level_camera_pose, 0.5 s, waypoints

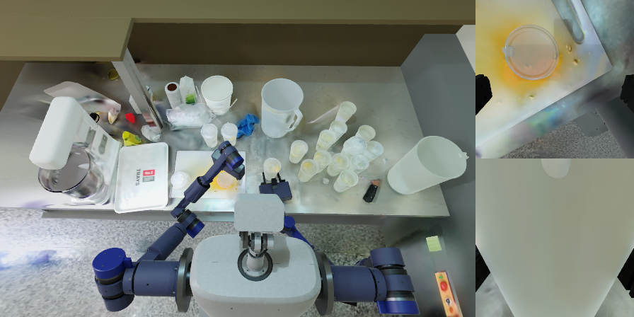R 161 1240 504, -15 9 99, 99 0 15, 67. L -43 1134 465, 4 100 3, 83 -2 -56, 81. Camera 1286, -1 90 43, 100 1 0
R540810376485509599599500515067 L489784366504600503583498444081

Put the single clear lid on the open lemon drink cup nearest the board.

R540810376485509599599500515064 L476802359501600500591499458082
